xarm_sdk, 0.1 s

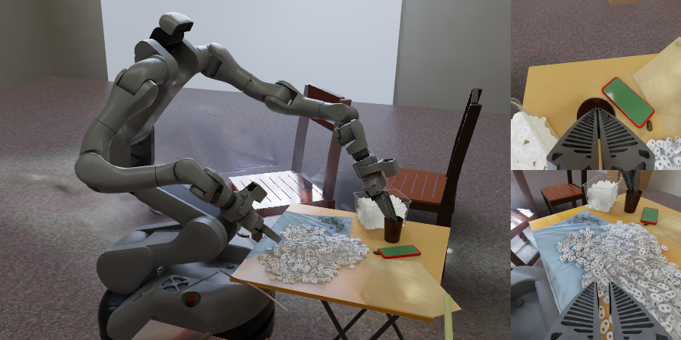R 406 -146 66, 41 58 -71, 82 -58 0, 20. L 748 96 74, 51 -8 -86, -16 -99 0, 0. Base. Camera 882 -1600 854, -33 88 -34, 94 35 0
right.set_servo_cartesian([406.2, -146.1, 66.2, 179.8, -45.2, 54.8])
right.set_gripper_position(139)
left.set_servo_cartesian([748.0, 96.2, 74.0, -179.8, -30.8, -9.1])
left.set_gripper_position(0)
base.move(0.0, 0.0, 0.0)

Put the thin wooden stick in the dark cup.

right.set_servo_cartesian([406.4, -146.1, 66.1, 179.8, -45.2, 54.8])
right.set_gripper_position(144)
left.set_gripper_position(43)
base.move(-0.1, 0.1, 0.0)
